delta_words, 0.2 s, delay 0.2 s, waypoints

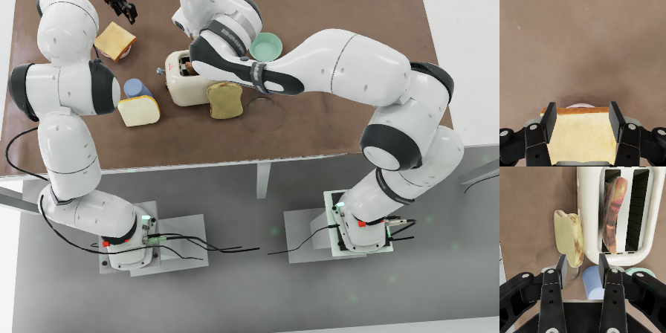R -111 909 557, -1 100 5, -13 -5 99, 40. L -449 1052 844, 0 100 -1, 81 0 -59, 60. Camera 1145, -1 96 27, 100 1 0

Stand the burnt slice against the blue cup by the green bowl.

R left 38 down 13 away 30 tipnear 3 ccw 1 close 1 L down 1 tipaway 0
